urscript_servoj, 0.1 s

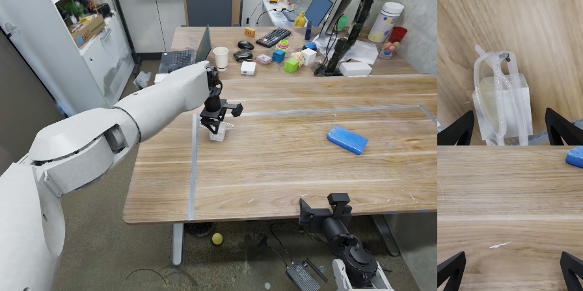R joints 31 -3 -2 125 -5 -27 1, 442 -240 36, 92 2 -40, 1 -100 -2, 89. L joints 72 20 -83 -52 -3 9 78, 741 64 67, -6 -16 -98, -93 36 0, 67. Torso joints -240. Camera 161 61 665, 63 0 -78, 0 -100 0
servoj([0.5440, -0.0598, -0.0430, 2.1821, -0.0878, -0.4753, 0.0150]) # right
rq_move(2) # right
servoj([1.2505, 0.3575, -1.4461, -0.9090, -0.0439, 0.1497, 1.3592]) # left
rq_move(64) # left
set_torso([-0.240])

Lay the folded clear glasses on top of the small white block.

rq_move(3) # right
servoj([1.2723, 0.3714, -1.4393, -0.9412, -0.0396, 0.1729, 1.3866]) # left
rq_move(61) # left
